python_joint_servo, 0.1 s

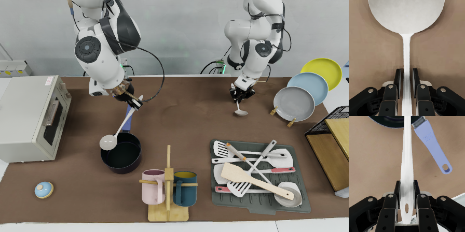R joints 13 12 3 -91 14 95 58, 548 -177 235, -21 19 -96, -68 -73 0, 20. L joints -11 -20 -5 -163 -6 144 -6, 345 341 15, -2 -3 -100, -1 -100 3, 20. Camera 1056 -53 883, -58 4 -82, 3 100 2
right.servo_j([0.223, 0.217, 0.058, -1.591, 0.248, 1.661, 1.011])
right.gripper.move(0.020)
left.servo_j([-0.193, -0.347, -0.083, -2.847, -0.100, 2.510, -0.111])
left.gripper.move(0.020)

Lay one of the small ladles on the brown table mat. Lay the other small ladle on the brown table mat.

right.gripper.move(0.000)
left.servo_j([-0.193, -0.350, -0.083, -2.846, -0.100, 2.507, -0.112])
left.gripper.move(0.053)
